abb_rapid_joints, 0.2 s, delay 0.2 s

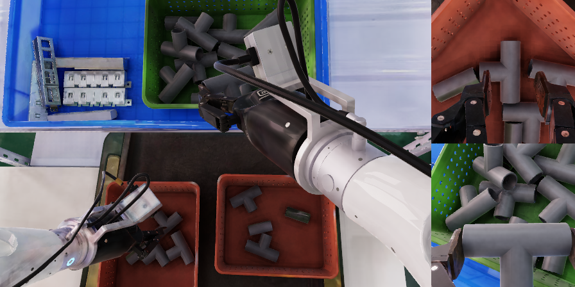R joints 107 -72 -74 66 -112 -50 119, 681 44 418, 61 46 -64, 46 -87 -18, 75. L joints -89 53 73 -63 98 65 -67, 480 191 149, 21 -28 -94, -72 -69 4, 35. Camera 455 18 896, 26 8 -96, 6 -100 -6
T_ROB_R: MoveAbsJ [107.4,-72.5,-74.0,66.4,-111.9,-50.4,119.4], vmax, fine, tool0;
T_ROB_R: g_MoveTo 75.4;
T_ROB_L: MoveAbsJ [-88.7,53.1,72.9,-62.5,98.4,64.9,-66.5], vmax, fine, tool0;
T_ROB_L: g_MoveTo 34.6;

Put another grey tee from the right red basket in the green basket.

T_ROB_R: MoveAbsJ [106.8,-72.7,-73.8,65.6,-112.2,-49.0,118.7], vmax, fine, tool0;
T_ROB_R: g_MoveTo 34.5;
T_ROB_L: MoveAbsJ [-88.0,53.7,72.0,-61.2,98.6,65.1,-65.5], vmax, fine, tool0;
T_ROB_L: g_MoveTo 33.9;
